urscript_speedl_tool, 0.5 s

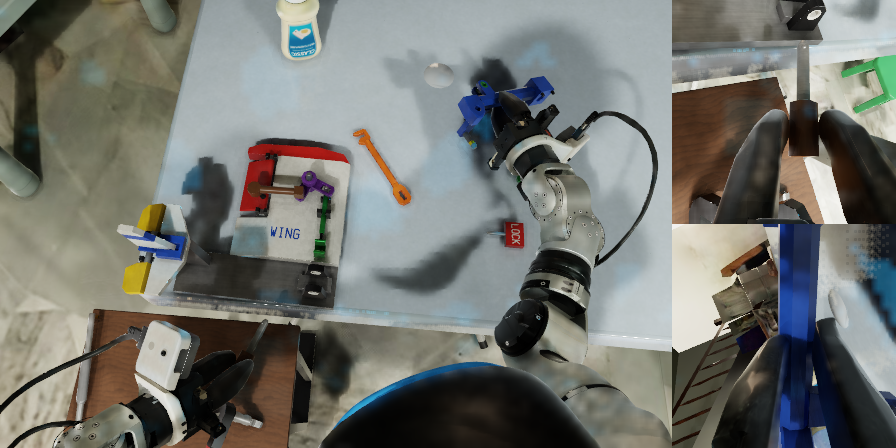R 219 596 401, -23 23 94, -27 92 -29, 19. L -108 591 58, 60 62 51, 80 -45 -40, 16. Camera 661, 0 94 35, 100 0 0

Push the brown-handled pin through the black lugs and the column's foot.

speedl(in_tool([0.000, 0.000, 0.000, 0.00, 0.00, 0.00]), a=5) # right
rq_move(255) # right
speedl(in_tool([0.006, 0.063, 0.083, -0.20, 0.04, -0.12]), a=5) # left
rq_move(255) # left
